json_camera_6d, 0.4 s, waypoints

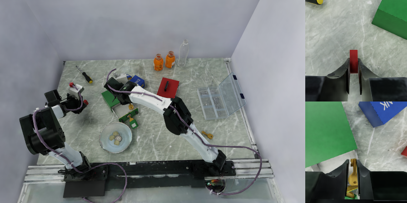R -135 -11 1029, -6 -11 99, 96 -29 2, 14. L -388 15 1037, 38 -33 87, 89 40 -23, 14. Camera 952, 0 -52 -85
{"right": {"position": [-0.135, -0.011, 1.029], "rotation": [-0.288, -0.950, -0.120, 0.956, -0.293, 0.023], "gripper": 0.014}, "left": {"position": [-0.388, 0.015, 1.037], "rotation": [0.272, -0.855, -0.441, 0.886, 0.402, -0.233], "gripper": 0.014}}

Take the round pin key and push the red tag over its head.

{"right": {"position": [-0.022, -0.025, 0.987], "rotation": [0.136, -0.984, -0.114, 0.961, 0.159, -0.225], "gripper": 0.000}, "left": {"position": [-0.293, -0.001, 0.972], "rotation": [0.541, -0.664, -0.516, 0.801, 0.593, 0.076], "gripper": 0.000}}
